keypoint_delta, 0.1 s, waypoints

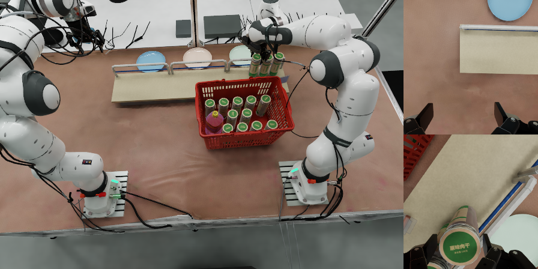R 299 974 956, 2 100 -1, -65 2 76, 70. L -535 767 811, 0 100 -9, 100 0 8, 89. Camera 1165, -2 90 44, 100 2 0

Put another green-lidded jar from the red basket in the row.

R500474500495500504502499498
